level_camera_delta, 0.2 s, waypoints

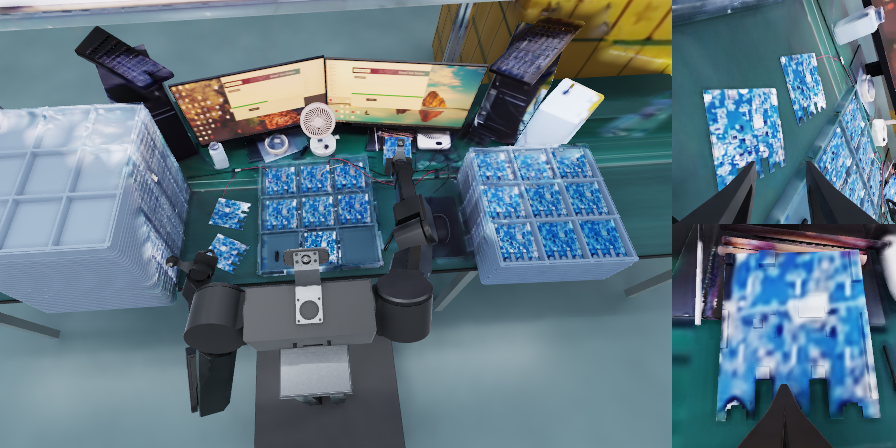R 230 1231 910, 2 67 74, 100 2 -4, 0. L -423 1129 462, -7 61 79, 40 -71 58, 35. Camera 1250, -1 89 46, 100 1 0

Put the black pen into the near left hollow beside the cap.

R497507504497500499500 L500500500500500500499
